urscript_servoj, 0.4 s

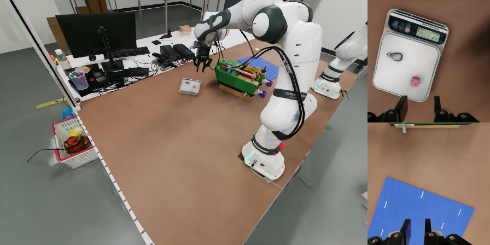R joints -15 -5 41 -108 2 105 -77, 488 -275 380, 4 1 -100, 97 23 4, 22. L joints -12 23 -5 -101 7 122 15, 627 369 176, 0 6 -100, -56 -82 -5, 38. Camera -50 1170 752, 47 -48 -74, -66 -75 7
servoj([-0.2640, -0.0850, 0.7139, -1.8797, 0.0395, 1.8412, -1.3524]) # right
rq_move(192) # right
servoj([-0.2151, 0.4052, -0.0861, -1.7601, 0.1169, 2.1366, 0.2647]) # left
rq_move(147) # left

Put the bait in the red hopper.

servoj([-0.1544, 0.4194, -0.1001, -1.8022, 0.0735, 2.2022, 0.4365]) # left
